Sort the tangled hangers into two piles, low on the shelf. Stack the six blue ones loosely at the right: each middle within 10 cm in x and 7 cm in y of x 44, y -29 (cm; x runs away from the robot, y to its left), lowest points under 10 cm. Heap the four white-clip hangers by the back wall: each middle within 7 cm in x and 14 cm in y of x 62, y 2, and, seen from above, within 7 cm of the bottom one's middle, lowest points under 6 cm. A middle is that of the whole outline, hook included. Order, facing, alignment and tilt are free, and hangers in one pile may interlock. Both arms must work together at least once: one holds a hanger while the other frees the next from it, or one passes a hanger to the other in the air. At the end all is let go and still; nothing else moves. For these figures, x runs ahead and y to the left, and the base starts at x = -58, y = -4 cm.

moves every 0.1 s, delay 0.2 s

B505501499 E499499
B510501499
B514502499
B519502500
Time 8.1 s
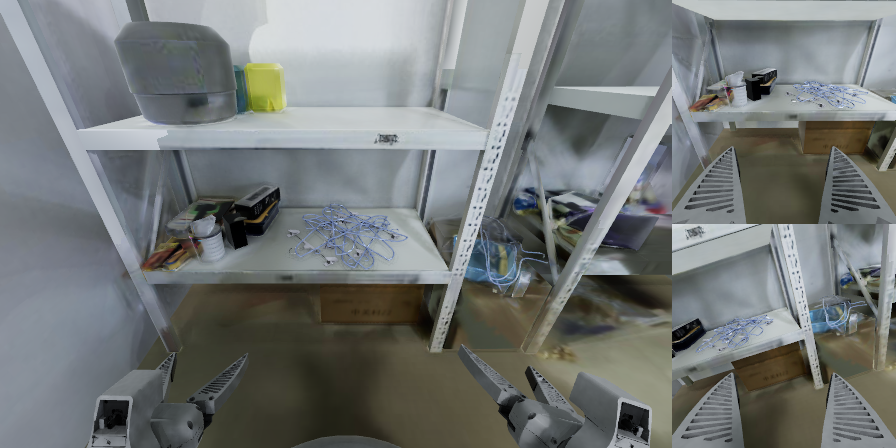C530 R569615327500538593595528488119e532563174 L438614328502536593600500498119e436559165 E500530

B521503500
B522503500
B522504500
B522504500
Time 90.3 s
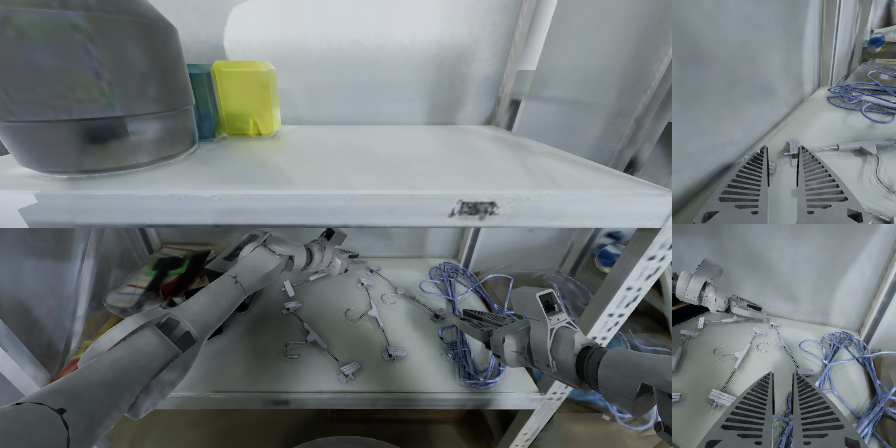C530 R569621360469552580593500536024e594598214 L524639433568548556561506421039e431574309 E500530

R498497501 L504501499
R499497500
R499497500
R498497500
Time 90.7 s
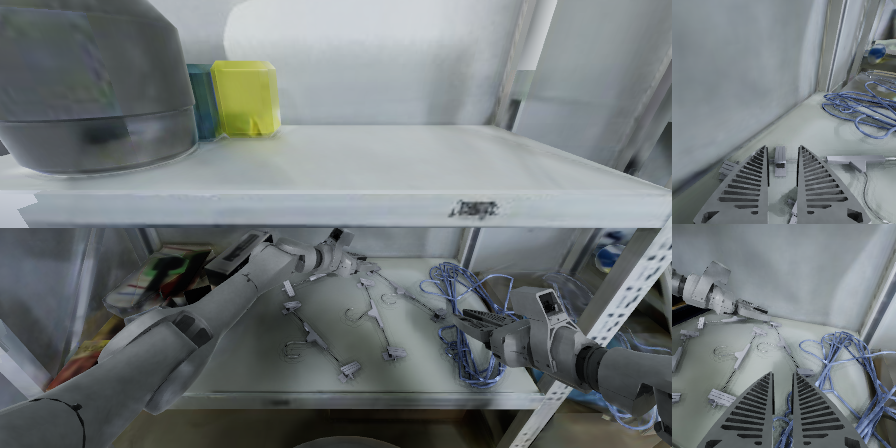C530 R569621360469552580593500536024e594598214 L527639433568548555562501422039e435574310 E500530

R498497501
R498497501
R499497500
R499497500
R498497500
R498497501
R498497501
R499497500
R499497500 L502509503500499500500
R498497500 L504518507500498500500
R498497501 L507522506
R498497501 L507521505501499500500
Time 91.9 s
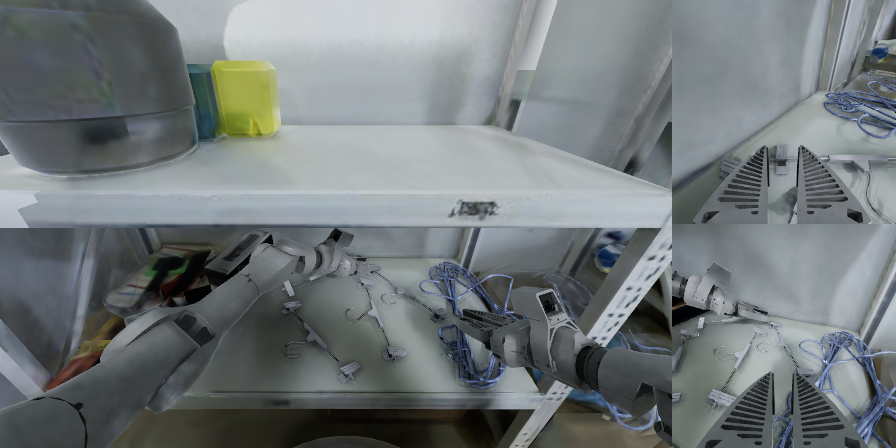C530 R569621360469552580593500536024e594598214 L527643434568548556564499423039e437573311 E500530

R499497500 L506515503
R499497500 L505511502
R498497500 L504505501501501500461
R498497501 L503501500501501500461
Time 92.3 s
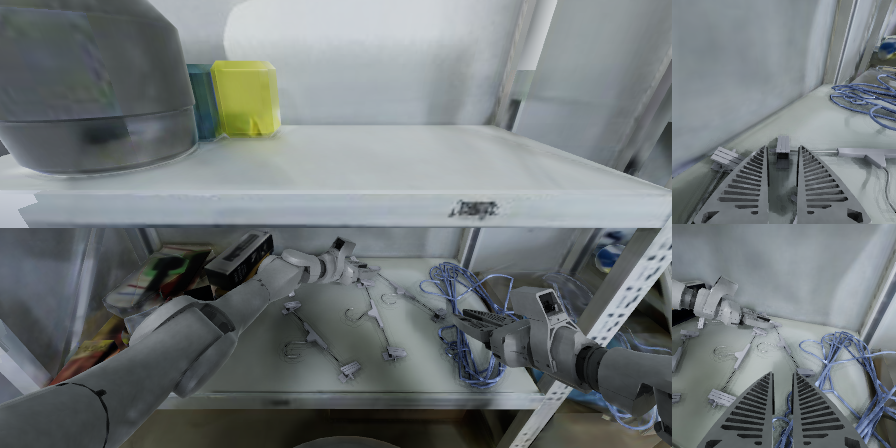C530 R569621360469552580593500536024e594598214 L529650436567547557565499424039e444570313 E500530

R498497500 L502499499500501501482
R499497500 L501500499500501501485
R499497500 L500501499500500501485
R498497501 L500502499501500501485
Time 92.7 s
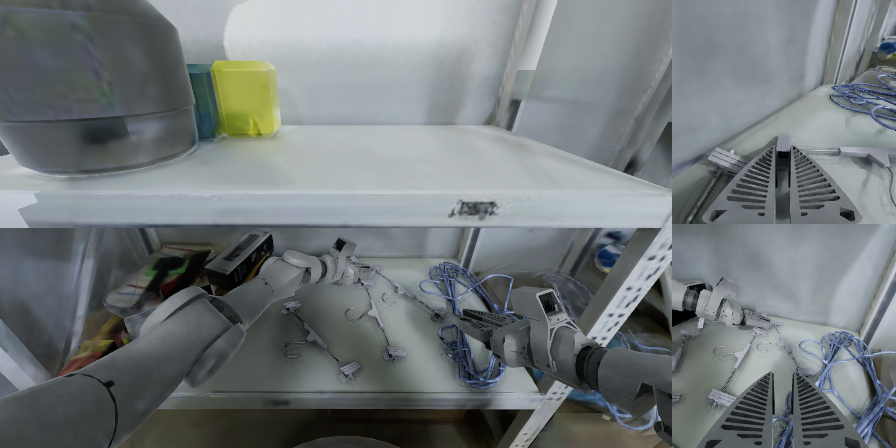C530 R569621360469552580593500536024e594598214 L529650436567547557565499424016e446568314 E500530

R498497501 L500496498
R499497500 L499489499
R499497500 L499478499
R498497500 L498470499
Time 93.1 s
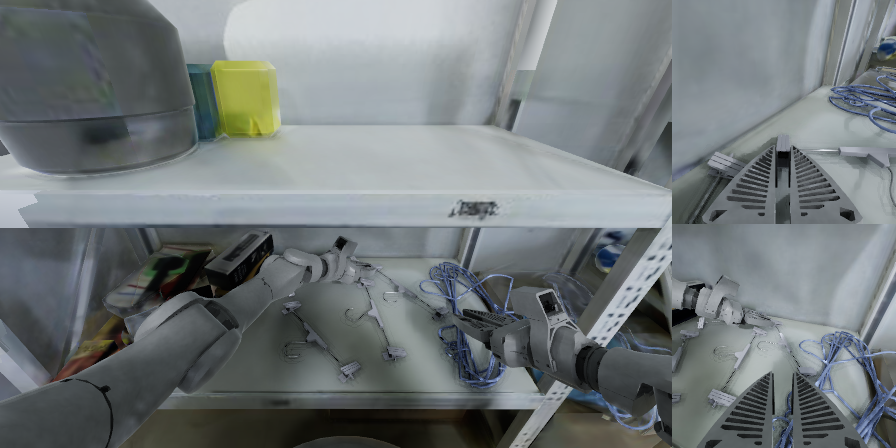C530 R570623356470552580594500535024e593600210 L532648433568547556564500423016e443572311 E500530

R498497501 L499473499
R498497500 L498480499
R499497500 L499491499
R499497500 L499498499
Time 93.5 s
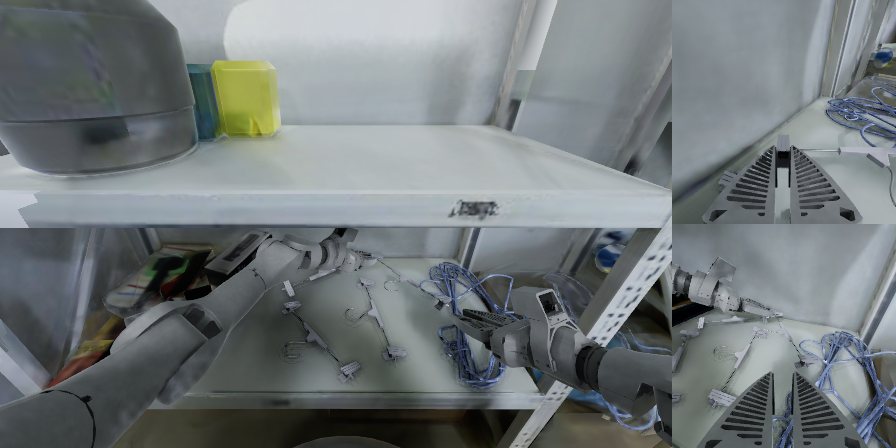C530 R569621360469552580593500536024e594598214 L530636436567547557565500424016e437572311 E500530

R498497501 L500502499
R498497501
R499497500
R499497500
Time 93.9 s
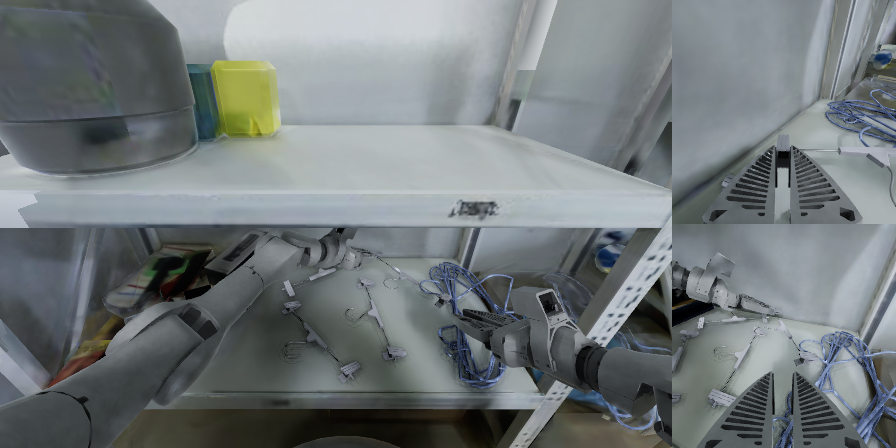C530 R569621360469552580593500536024e594598214 L530635436567547557565501424016e435573310 E500530

R498497500
R498497500
R498497500
R499497501
R499497501
R499498500
R499498500
R499497500 L490500501500497500490
R499498500 L480501502500493500490
R499498500 L459503503499486500490
R499498500 L444506503499481500490
R499498500 L433509501499477501490
R499498500 L430511499499476501490
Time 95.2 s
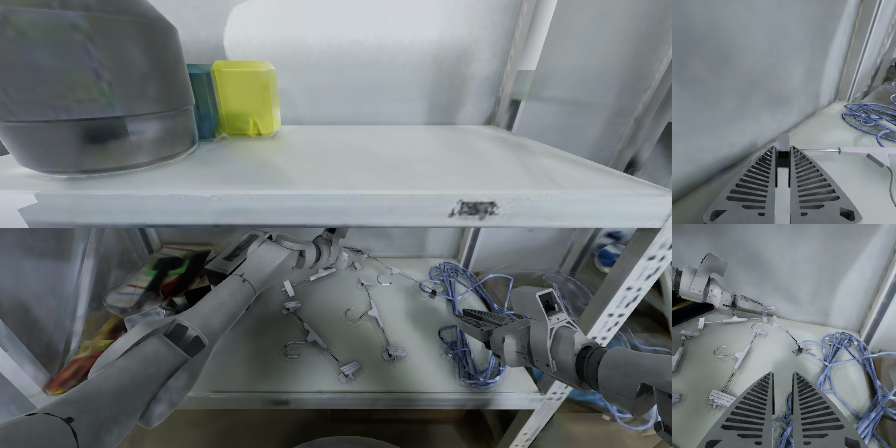C530 R569621360469552580593500536024e594598214 L514634439555547569578500437016e431580303 E500530

L431510497499475501490
L431510497499474500490
L438508497499474500490e517526474
L442508497499475500490e524521481
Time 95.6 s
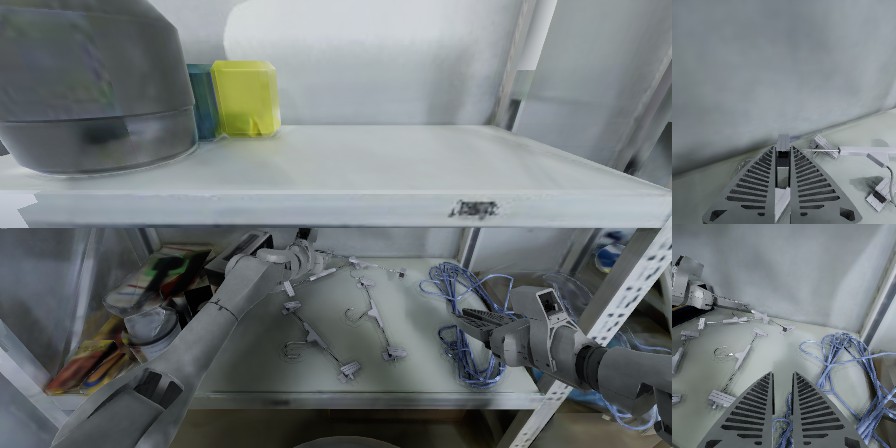C530 R569620360469552580593500536024e594598214 L483636440525547585596501471016e428591292 E500530

L460509497499481499490
L473509499500486500490
L485514501500493500490
L494520501
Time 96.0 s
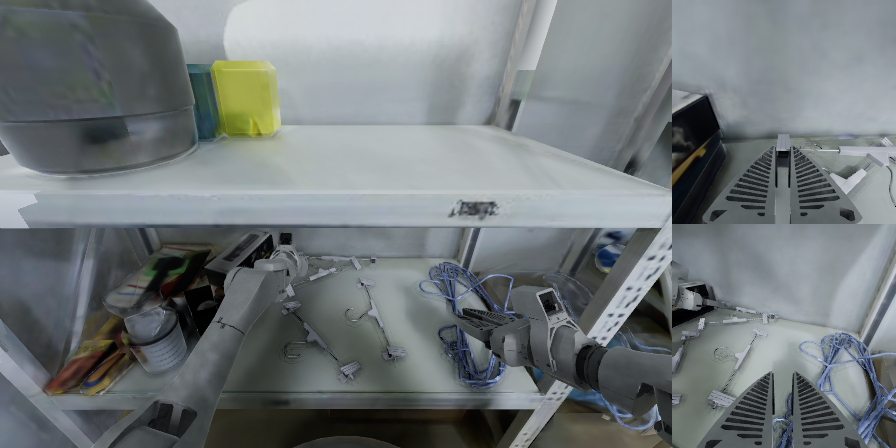C530 R569620360469552580593500536024e594598214 L464640439500548588600501500016e434597286 E500530

L497517501
L497512501
L498505501501499501525
L498502500501499501525
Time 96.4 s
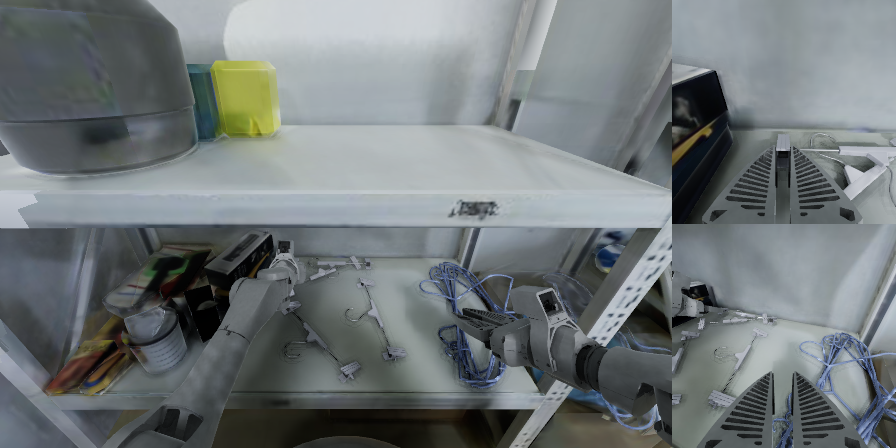C530 R569620360469552580593500536024e594598214 L463647439499549587600500501016e436598285 E500530

L499501500500500501522
L499499501
L499498501
L499499501
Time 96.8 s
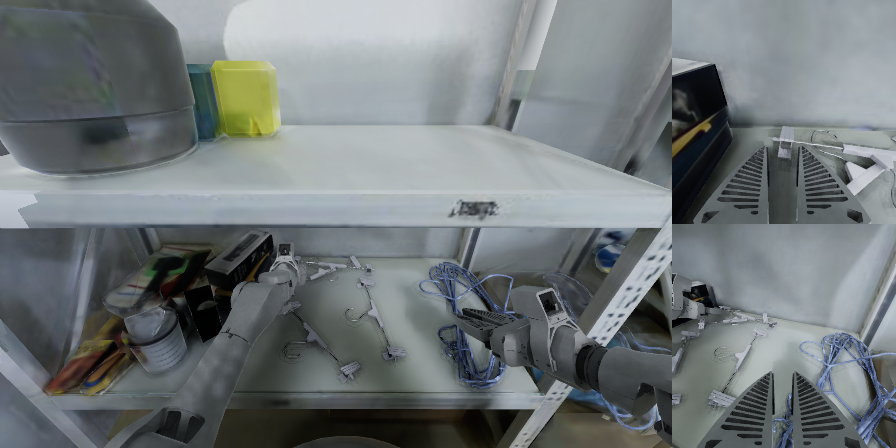C530 R569620360469552580593500536024e594598214 L462648439498548588600500502039e436598285 E500530

L499499500
L499499500
L499498501
L499498501
L499498501
L499499500
L499499500
L499499501
L499498501
L499487499
L499475497
L500469492501501500500
L503472487500503500500
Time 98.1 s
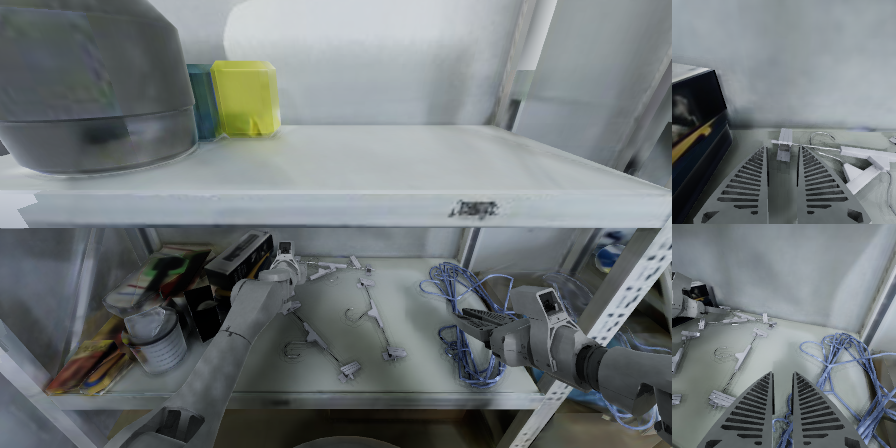C530 R569620360469552580593500536024e594598214 L462643438498548588600501502040e435599284 E500530

L508483474500506500500
L512490464500509500500
L518499447500514500500
L521501436500517501500
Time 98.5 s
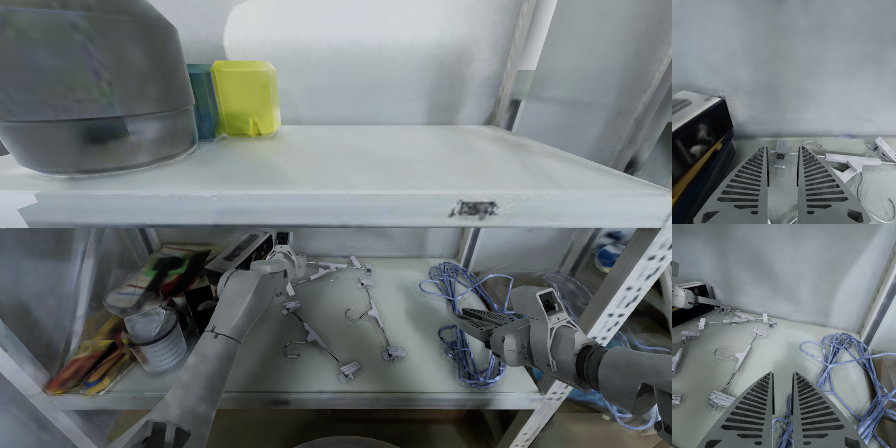C530 R569620360469552580593500536024e594598214 L466634430505548588600500494040e431601277 E500530

L521505430500518501500
L522506429499518501500
L523507429499519501500
L524506429500519501500
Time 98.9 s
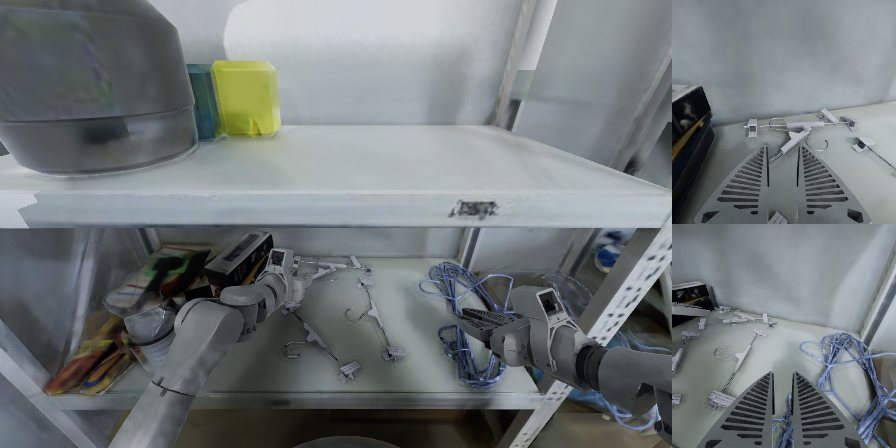C530 R569620360469552580593500536024e594598214 L476634405527547584595500469040e418602259 E500530

L524506430500518501500e469484453
L526506429500519501500e472481456
L524507430500519501500
L524508430500519500500
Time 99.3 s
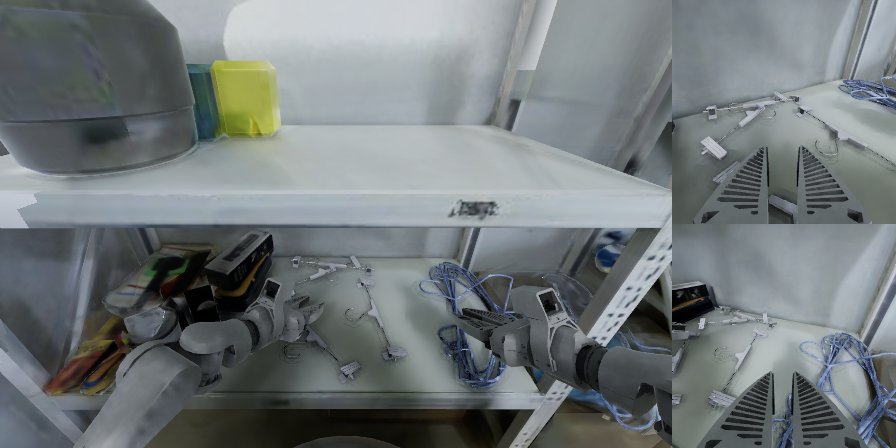C530 R569620360469552580593500536024e594598214 L488635377548547574584500445040e405596242 E500530

L524508432500518500500
L523508434501517501500
L517506451501513501500
L512505465500509500500
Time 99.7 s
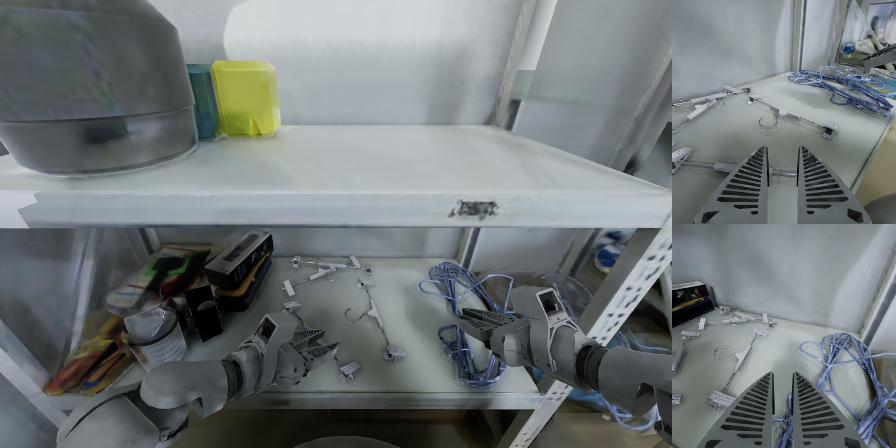C530 R569620360469552580593500536024e594598214 L498638351565547560568500426040e396587230 E500530

L506501484500504500500
L502499494
L501498500
hold
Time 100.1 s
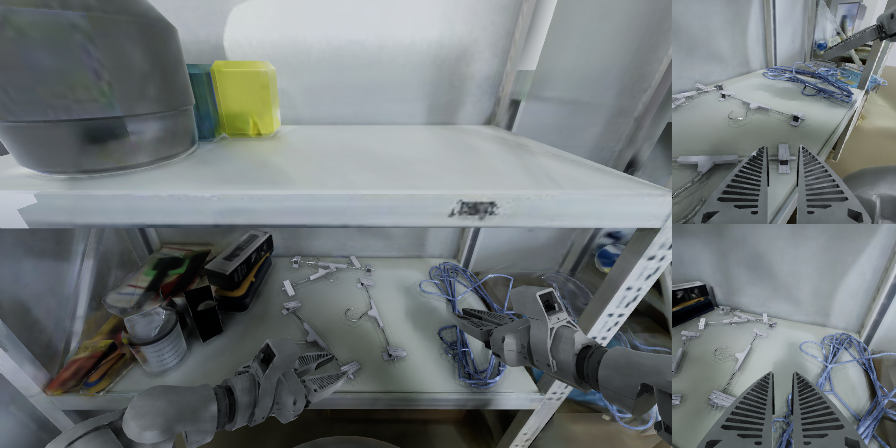C530 R569620360469552580593500536024e594598214 L501639342569547555562500422040e394583227 E500530

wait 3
L503508502
L505517505500500501500
L503521508
L503519508
L502514506
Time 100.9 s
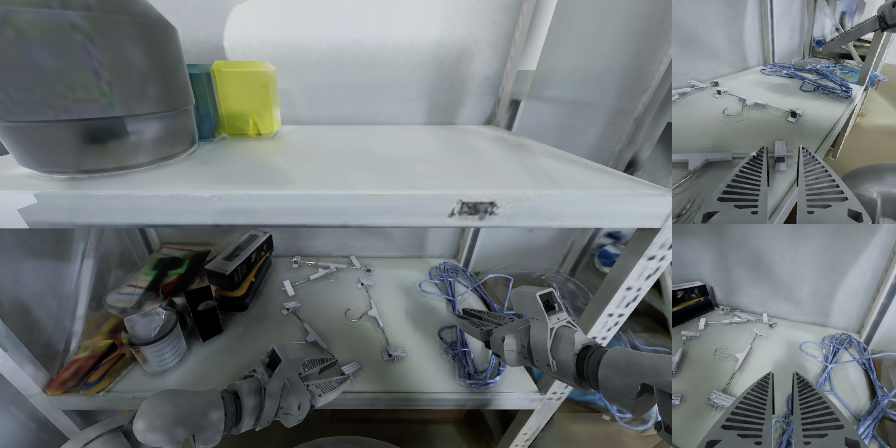C530 R569620360469552580593500536024e594598214 L503645343569548554561500421040e395585228 E500530

L501510505
L500505504501499500461
L499501502501499500461
L499499501500500500481
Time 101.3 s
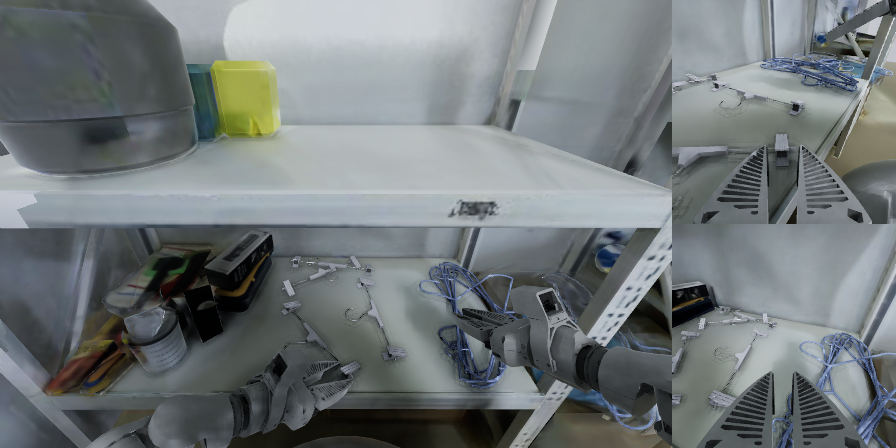C530 R569620360469552580593500536024e594598214 L504650344569548555562501421019e396587230 E500530

L500500501500500500486
L500500501500500500486
L499500500500500500486
L499492500
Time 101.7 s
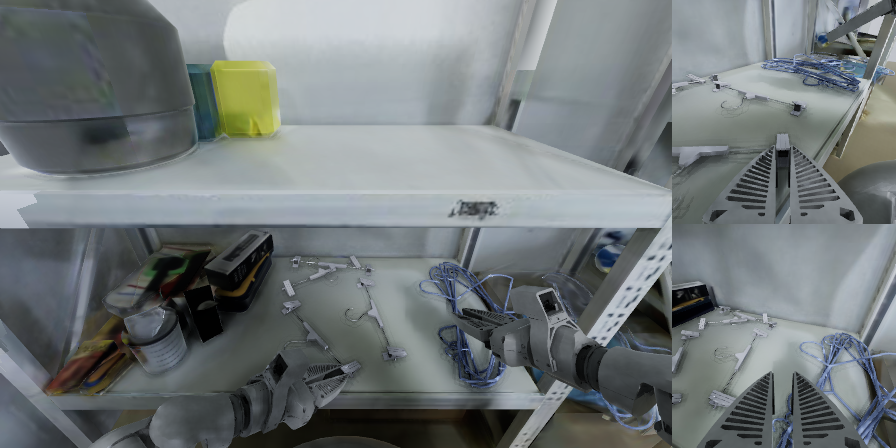C530 R569620360469552580593500536024e594598214 L504649345569548555562501421016e396587230 E500530

L499484500
L501471499
L501462498
L502466498
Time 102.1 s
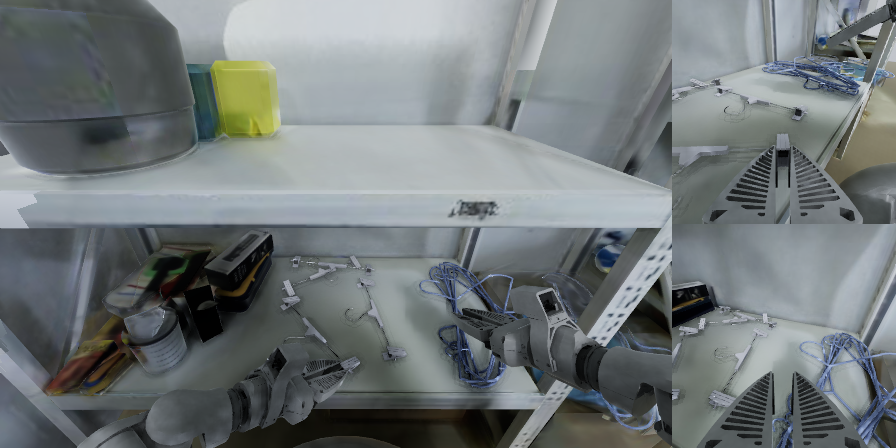C530 R569620360469552580593500536024e594598214 L503643345568548555562501422016e395586230 E500530

L502474497
L501487499
L501495499
hold
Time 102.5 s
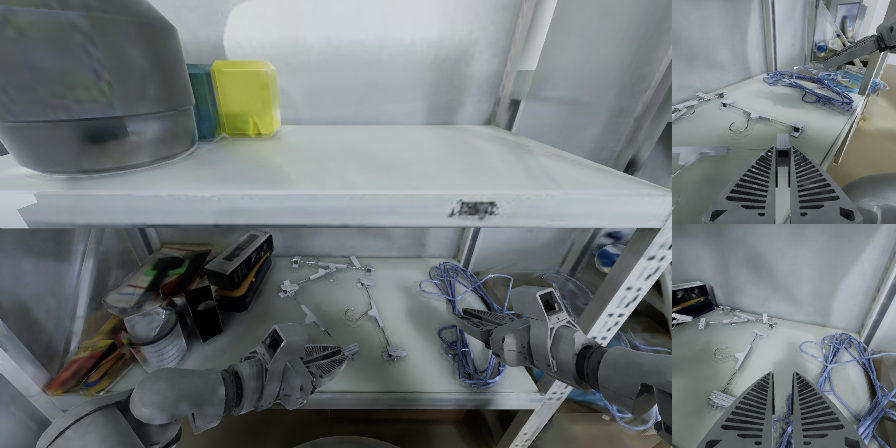C530 R569620360469552580593500536024e594598214 L503633345569548555562502421016e394585230 E500530

hold
hold
hold
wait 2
L502500510500497500490
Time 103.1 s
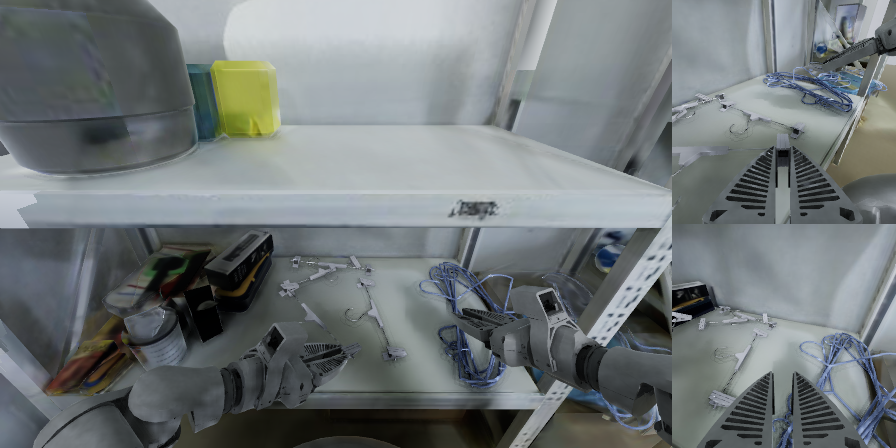C530 R569620360469552580593500536024e594598214 L503632345569548555562501421016e395586231 E500530

L505501520500494500490
L510500541500489499490
L511500558501484499490
L512497571502481499490
L513496573501481499490
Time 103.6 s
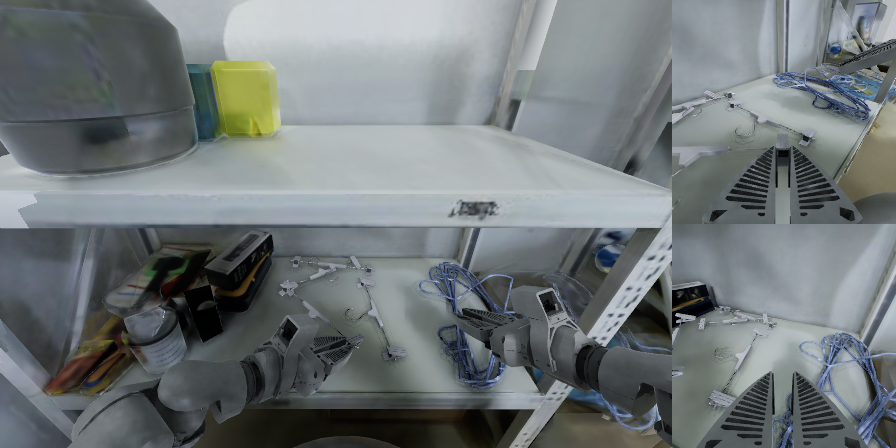C530 R569620360469552580593500536024e594598214 L507634358560548564573500431016e404594239 E500530

L514495575501481499490
L514495575501481499490
L514496573501481498490
L514496572501482498490
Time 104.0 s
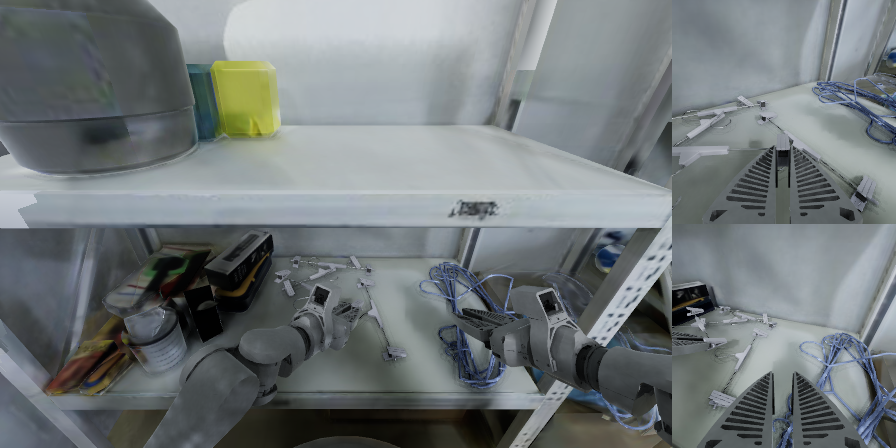C530 R569620360469552580593500536024e594598214 L511635386541547578588500453016e426605255 E500530

L515495572501482498490
L515494571501482498490
L515494565502484498490
L513493560502486498490
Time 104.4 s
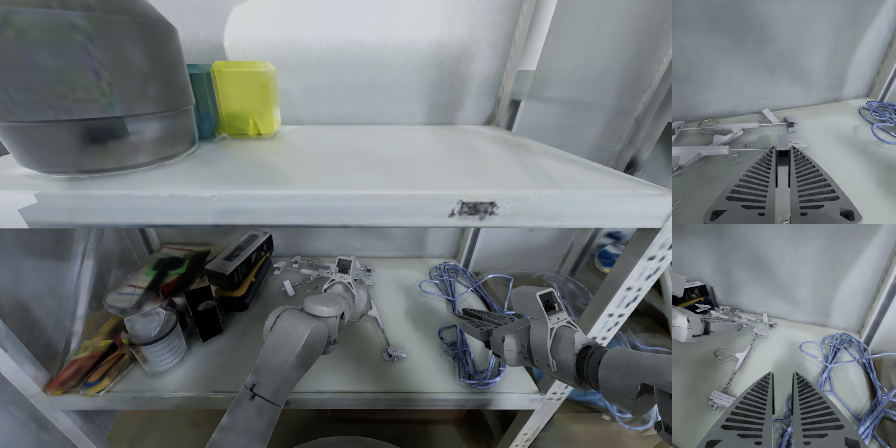C530 R569620360469552580593500536024e594598214 L514636413520547586598499478016e448604273 E500530

L510496549501489499490
L509497540501491500490
L506504524502495500490
L504510511e496489516
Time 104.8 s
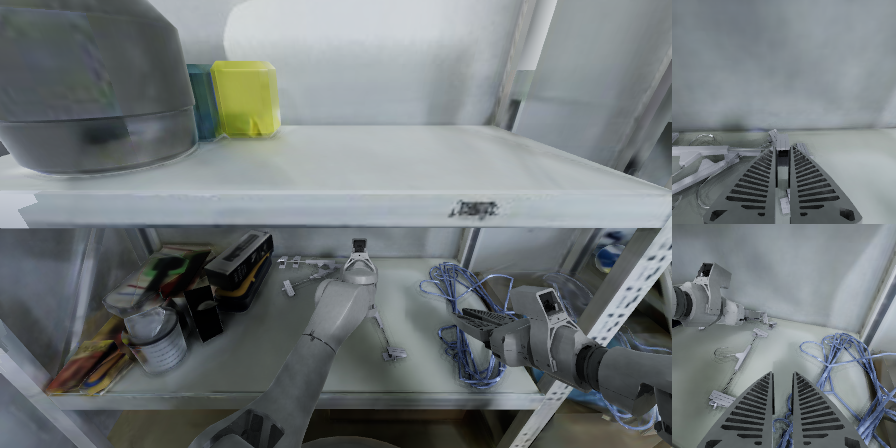C530 R569620360469552580593500536024e594598214 L517638432505547588600497495015e462596287 E500530

L500513504e490494512
L492511505
L495505503500499501526
L499502501500500500526
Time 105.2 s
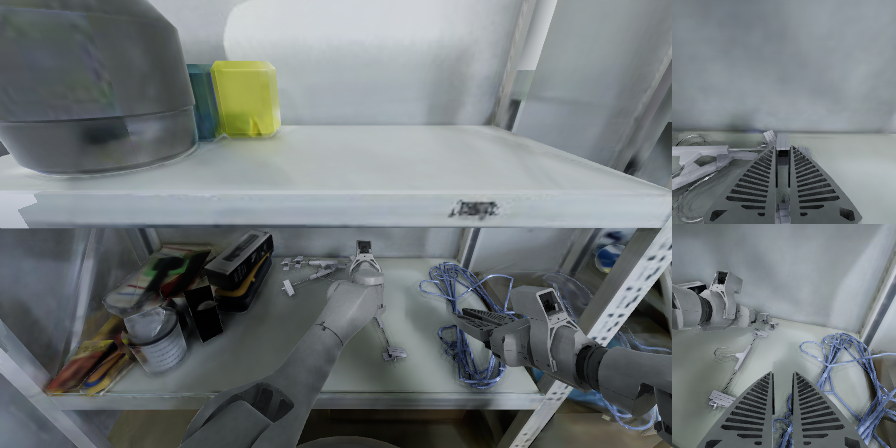C530 R569620360469552580593500536024e594598214 L518642435504546589600497497015e463592293 E500530

L501499501500500500522
Le495497505
Le495498504
L495499503
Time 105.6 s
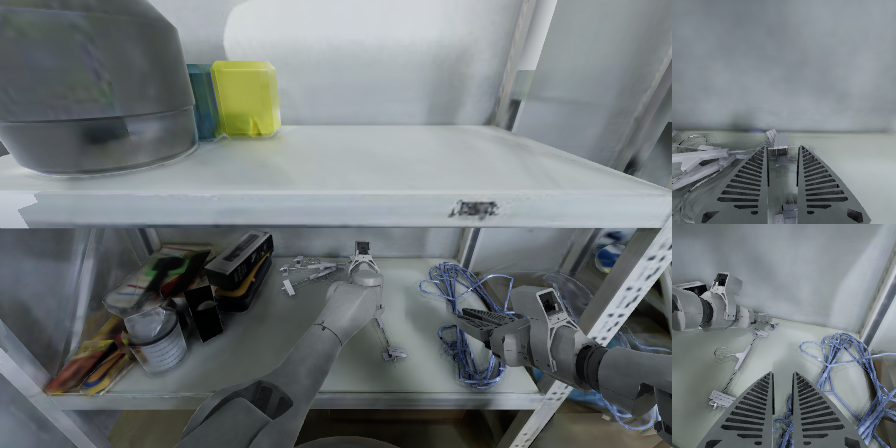C530 R569620360469552580593500536024e594598214 L519642434504547588600497497039e462591294 E500530

L497500502
L498500501
L498500501
L498499501
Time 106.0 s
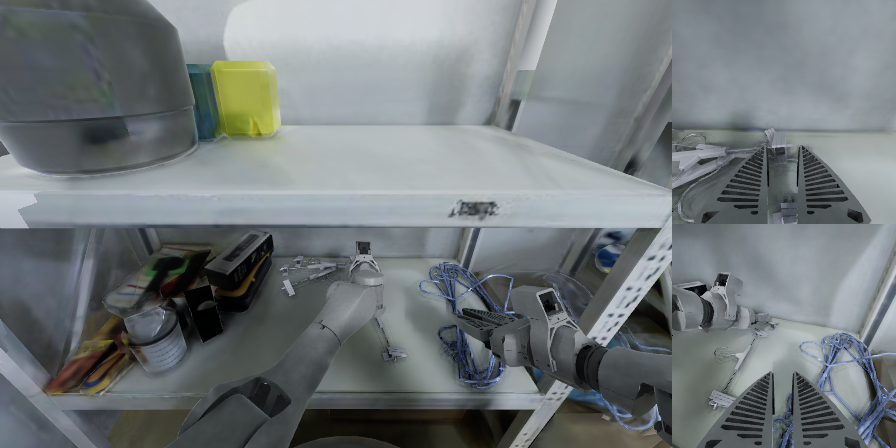C530 R569620360469552580593500536024e594598214 L518642435504546589600497497039e461591294 E500530

L498499502
L499499501
hold
hold
L499499501
L499499501
L499499501
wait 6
L500490498
L499480495500501500500
L501479489500506500500
L501485484500510500500
L502494476499519500500e453513489
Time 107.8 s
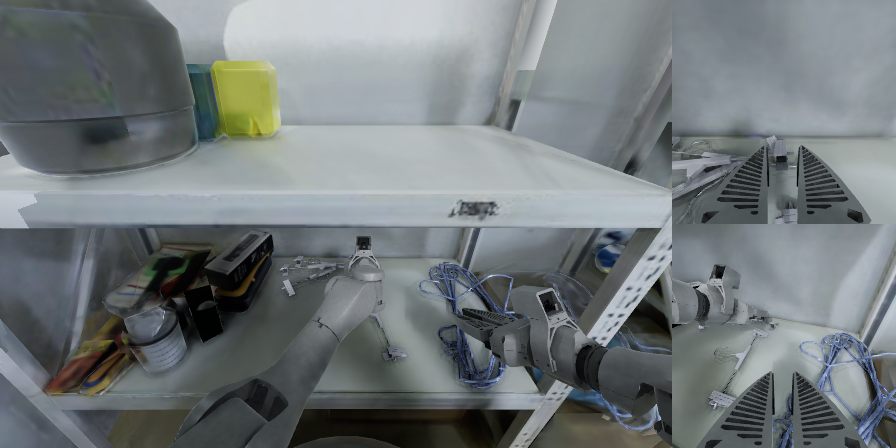C530 R569620360469552580593500536024e594598214 L518635434506545589600498494039e457593293 E500530

L503500470499525501500e439508491
L496503464500528503500
L498503458499530502500
L498504448499531502500
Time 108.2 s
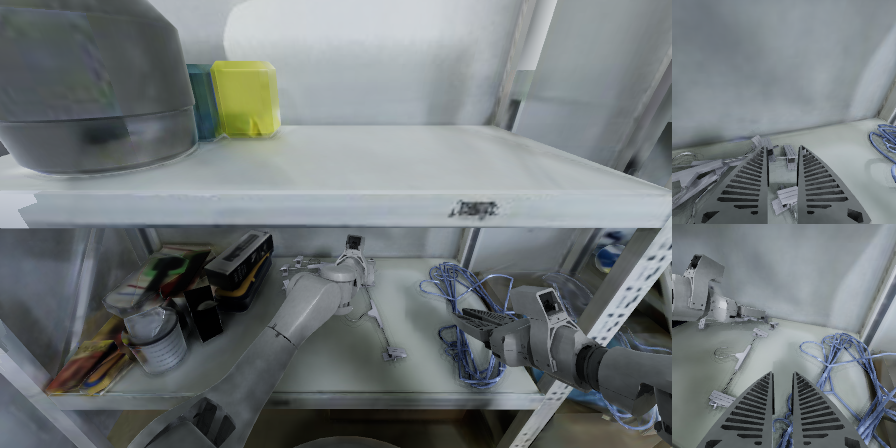C530 R569620360469552580593500536024e594598214 L522633423535545582592497462039e438595289 E500530

L498504441500530503500
L500506434501530502500
L502505432501529501500
L502507431500527501500e466483486
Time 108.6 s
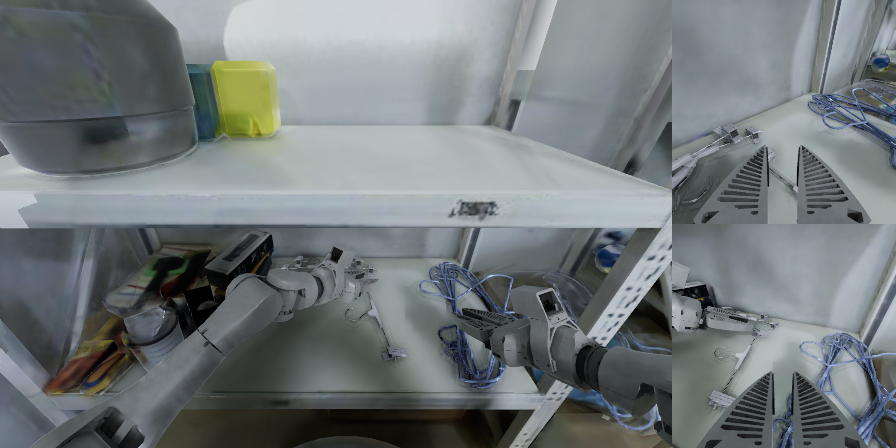C530 R569620360469552580593500536024e594598214 L524634400566546559567499426039e415590284 E500530

L503508430500526501500e474485487
L503510434501524501500
L503510439501522501500
L502507456501515501500
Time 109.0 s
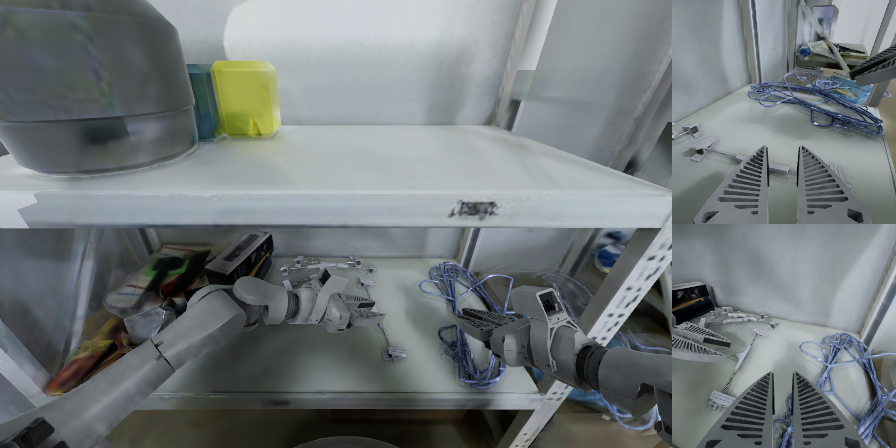C530 R569620360469552580593500536024e594598214 L527637371583547530535499406039e403583280 E500530

L502504471501510500500
L502501485500505500500
L501500495
hold
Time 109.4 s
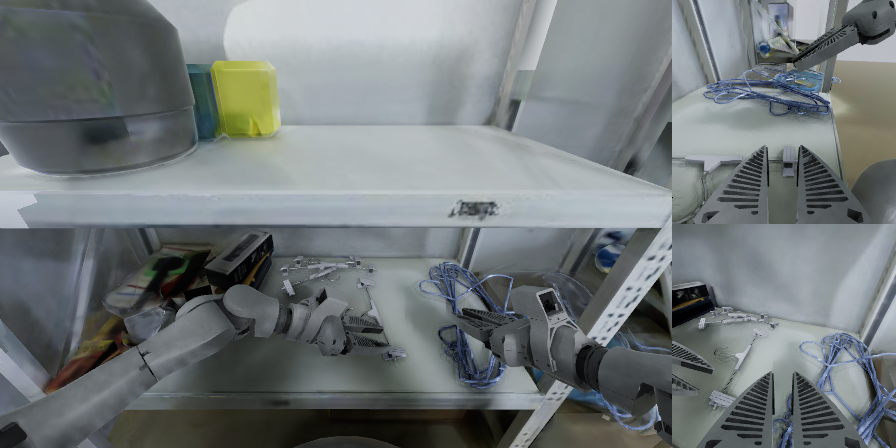C530 R569620360469552580593500536024e594598214 L528639358587547517519500402039e400581279 E500530

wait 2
L504509499
L508518498
L509521500
L508519501
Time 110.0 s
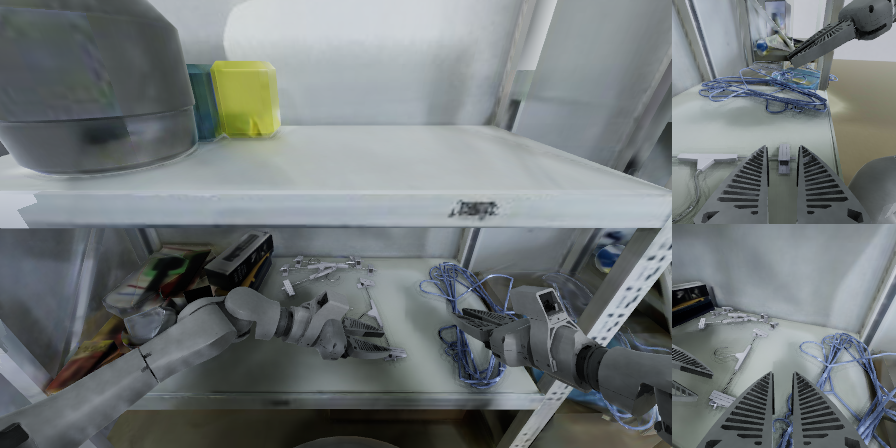C530 R569620360469552580593500536024e594598214 L530643358586548517519500402039e401582279 E500530

L505514501
L504510501
L502505501500500500461
L501502501500500500461
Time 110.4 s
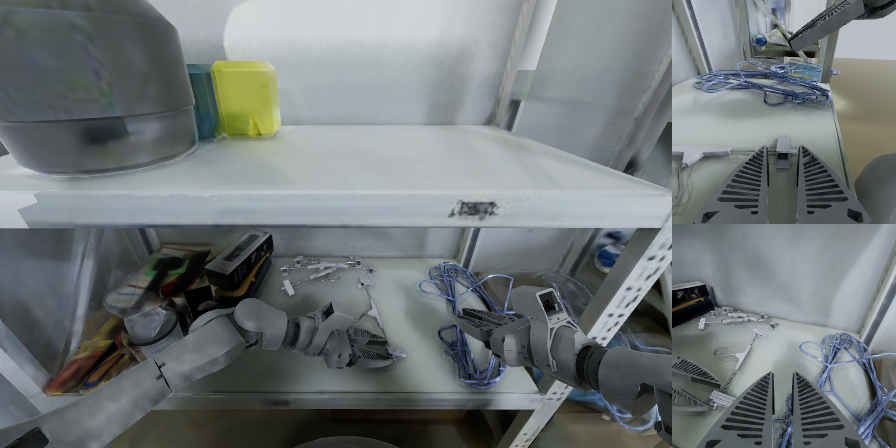C530 R569620360469552580593500536024e594598214 L532649358586547517519500402039e403584280 E500530

L501500501500500500482
L501500500500500500486
L500500500500500500486
L500500500500500500486
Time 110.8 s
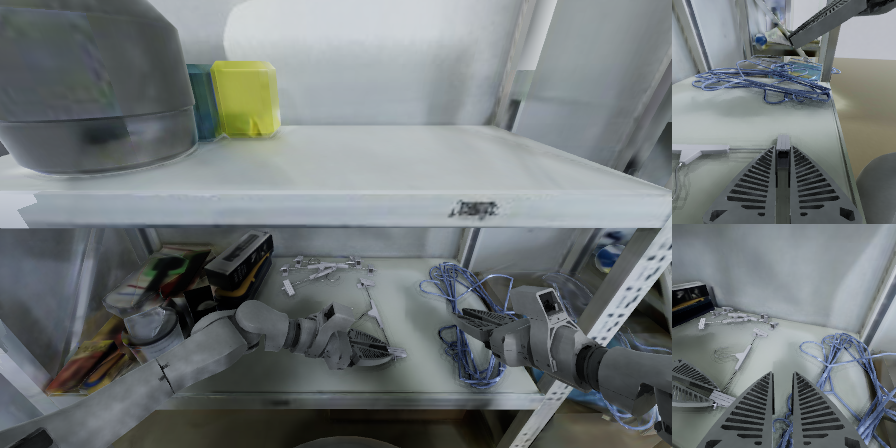C530 R569620360469552580593500536024e594598214 L532650358586547517519500402016e403584280 E500530

L500492500
L500483500
L501467500
L501457500
L500462500
L500471500
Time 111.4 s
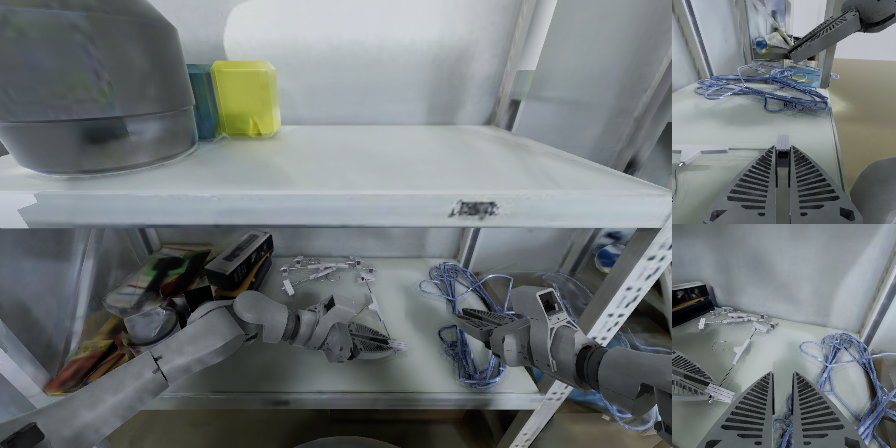C530 R569620360469552580593500536024e594598214 L532639358586548517519500402016e402582280 E500530

L500485500e500500500
L501494500e502503499
L502500497
L501500498
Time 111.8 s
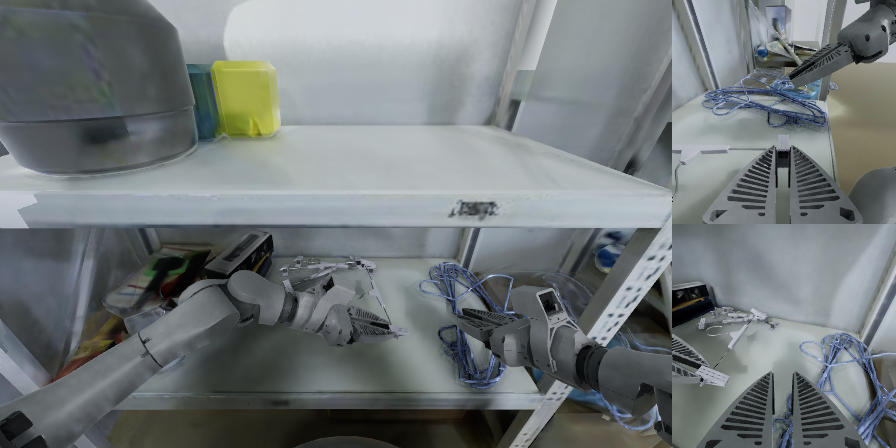C530 R569620360469552580593500536024e594598214 L532632359586548517519500402016e400580281 E500530

hold
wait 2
L499500507500497500490
L498500515501493500490
L496501531501485501490
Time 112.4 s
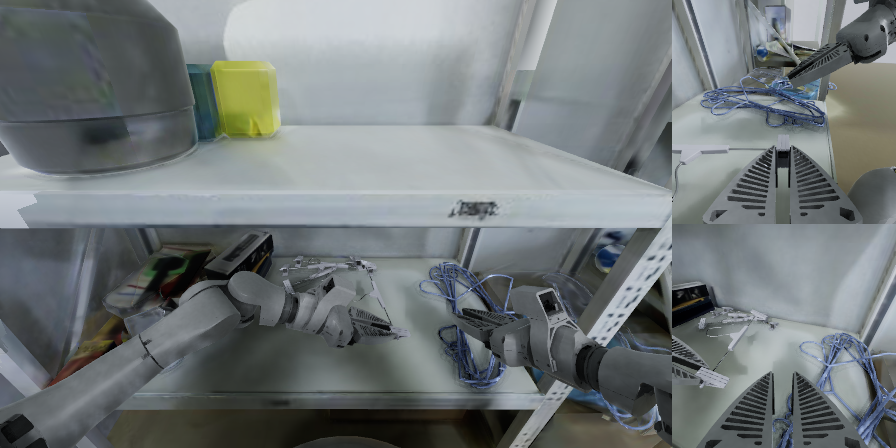C530 R569620360469552580593500536024e594598214 L531632359586548518520500402016e401581280 E500530

L495503542501479501490
L495504551501475501490
L495504555502472501490
L494503558502471501490
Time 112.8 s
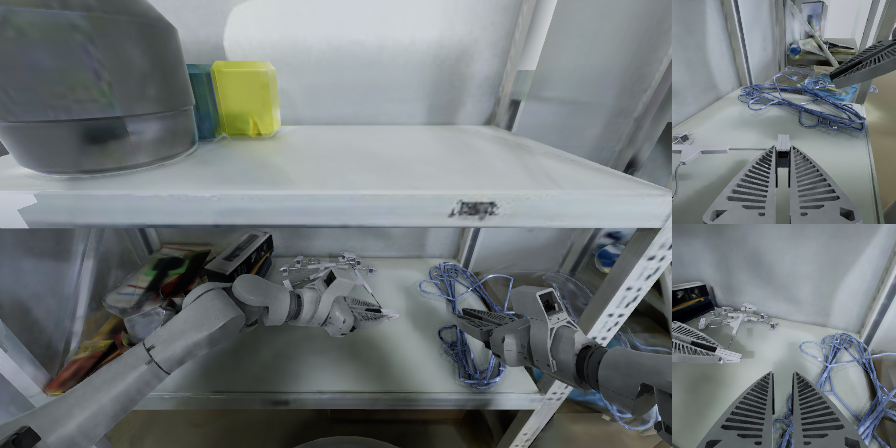C530 R569620360469552580593500536024e594598214 L527633377576549543547504412016e406587279 E500530

L495502558502471501490
L495503560502471501490
L497503559502471500490e570521510
L499502551502475500490e566512511
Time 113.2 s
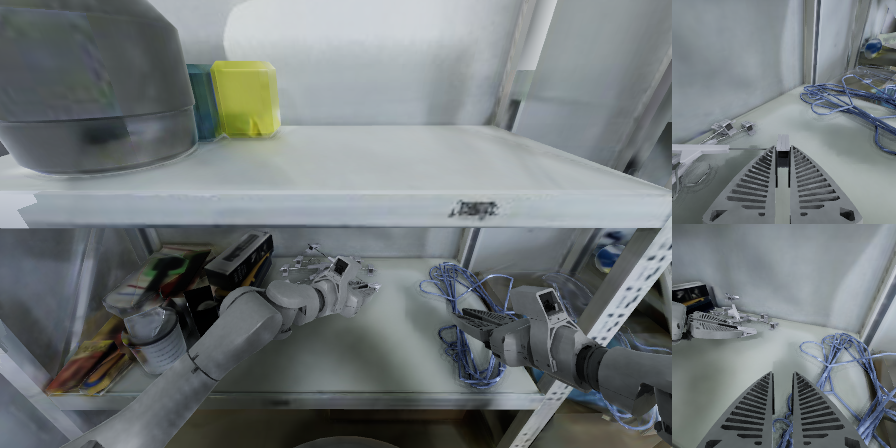C530 R569620360469552580593500536024e594598214 L521634403549548573579510440016e423596280 E500530

L503502542501479500490
L503505530501486499490
L505509519501492499490
L501518510501496500490
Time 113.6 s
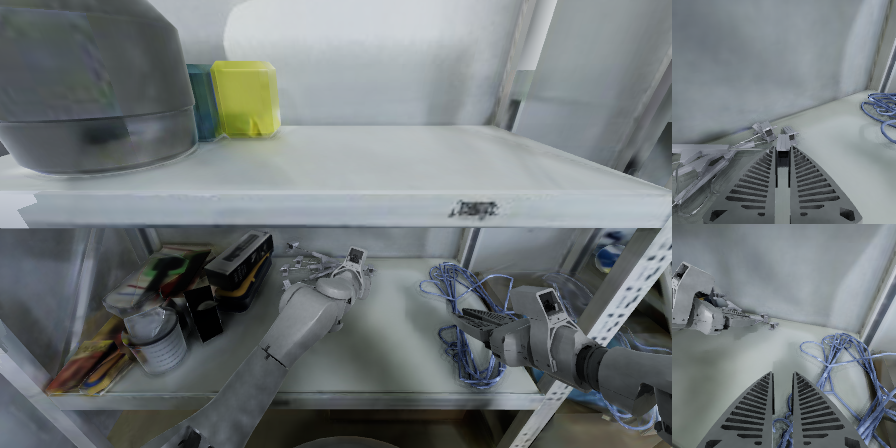C530 R569620360469552580593500536024e594598214 L519637420524547585594512467016e443600284 E500530

L502522504
L501519501
L501513500
L501506500500500499526
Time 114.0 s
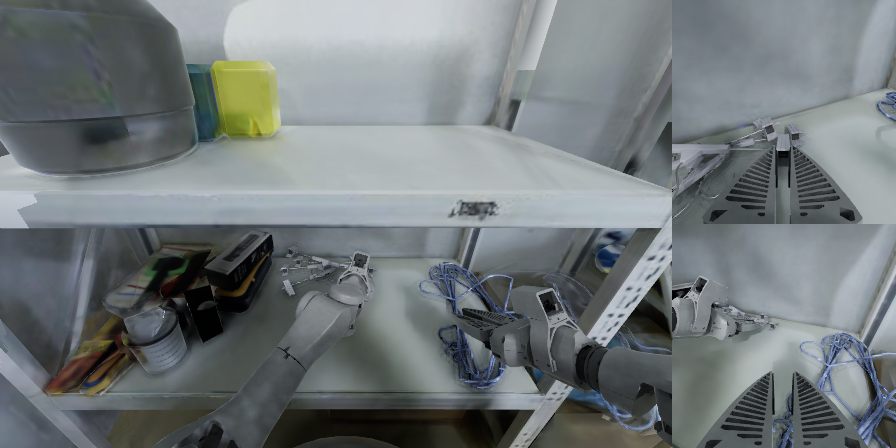C530 R569620360469552580593500536024e594598214 L519644423521546586595512470016e448599285 E500530

L501503500500500499526
L501501500500500500521
hold
hold
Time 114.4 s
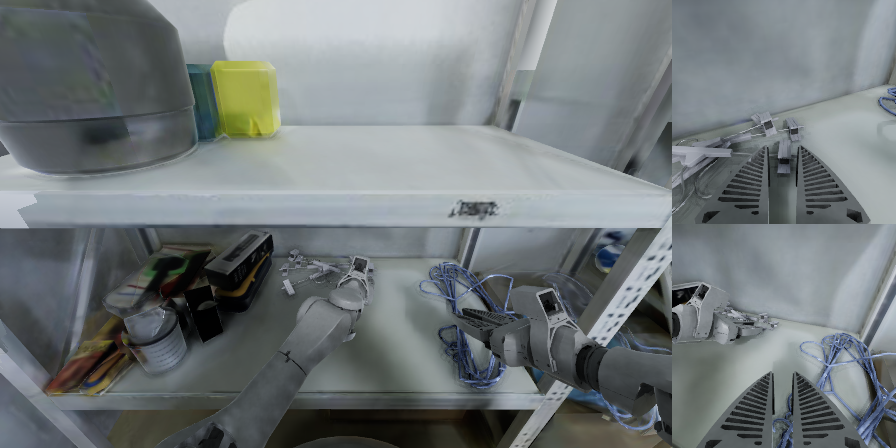C530 R569620360469552580593500536024e594598214 L519646423521546586595512470039e448599285 E500530

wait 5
L500489499
L500479497
L498470494500501499521
L496467491499501499521
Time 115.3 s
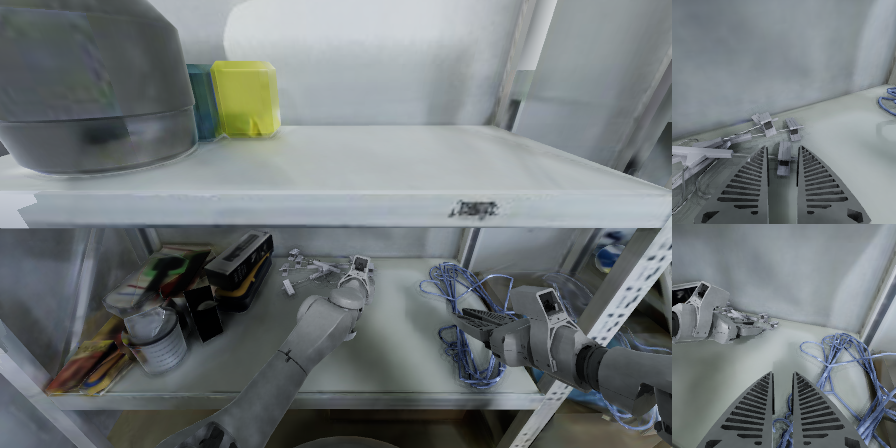C530 R569620360469552580593500536024e594598214 L519642422521546586595512470039e447600284 E500530

L488475484499502499511
L481482478499503498500
R506503506499503500475 L468487468498505498500
R512506512499506500475 L459487460497506498500
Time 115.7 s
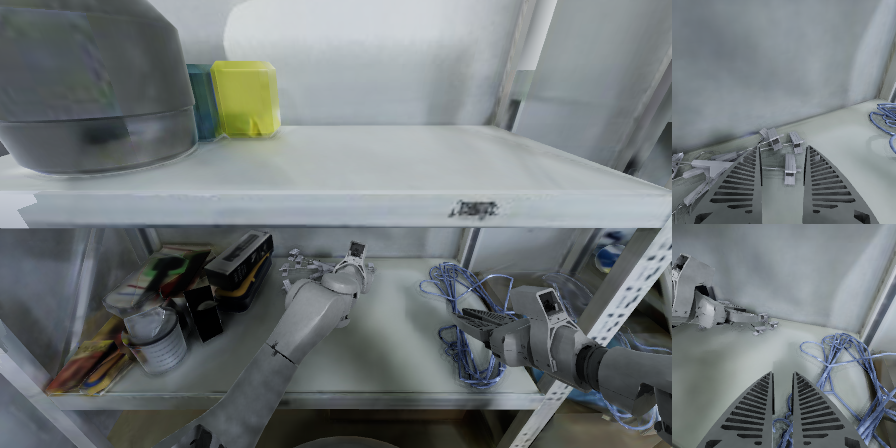C530 R569620360469552580593500536024e593599215 L515631417524546585594511468059e442601281 E500530

R523511525498513500492 L454487456497506498500
R534517534497519500500 L455487454497507498500
R541518543497524501500 L455487453497507498500
R545518548497526501500 L455487452497507499500
